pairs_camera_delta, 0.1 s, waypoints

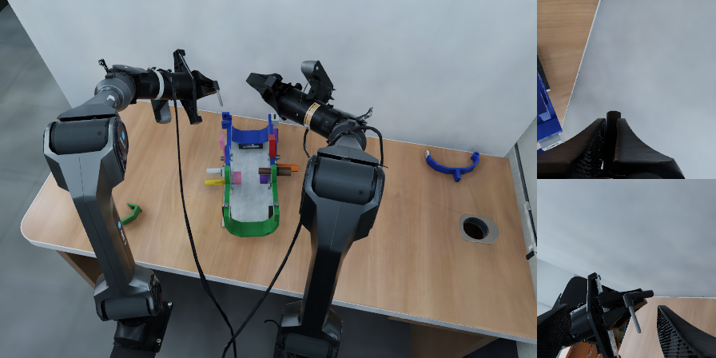R -15 -192 856, -73 -49 48, 39 28 88, 70. L -132 -212 947, 66 -14 74, -26 -96 5, 11. Camera 807, 1 -57 -82

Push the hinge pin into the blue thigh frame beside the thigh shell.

R: position x=+0 y=+0 z=+0 rotation rx=+0.3 ry=+0.2 rz=-0.1 grip=+1 | L: position x=+32 y=+5 z=-22 rotation rx=-6.6 ry=+8.6 rz=-7.7 grip=-11
